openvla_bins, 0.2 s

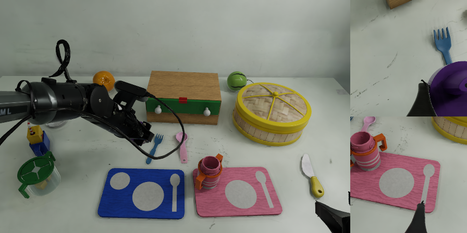R 265 144 367, -22 -12 97, 97 -16 20, 60. L -95 43 586, 27 33 91, 86 34 -38, 55. Camera 520, 1 -74 -67

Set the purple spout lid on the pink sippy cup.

128 128 128 128 128 128 153 156 127 109 132 144 139 37
